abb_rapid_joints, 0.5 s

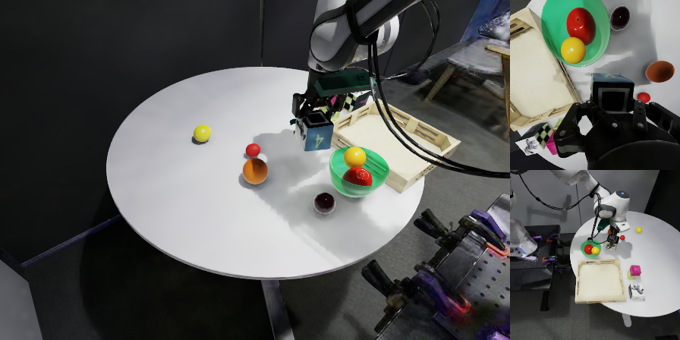R joints -5 30 2 -109 1 138 19, 627 -31 126, -2 3 -100, 37 93 2, 72. Camera 215 512 603, 55 -45 -70, -62 -78 1
MoveAbsJ [-5.2,30.4,2.1,-109.0,0.7,138.2,19.4], vmax, fine, tool0;
g_MoveTo 71.8;

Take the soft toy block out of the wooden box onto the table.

MoveAbsJ [-4.1,36.9,1.3,-107.0,-0.4,143.9,21.1], vmax, fine, tool0;
g_MoveTo 31.2;
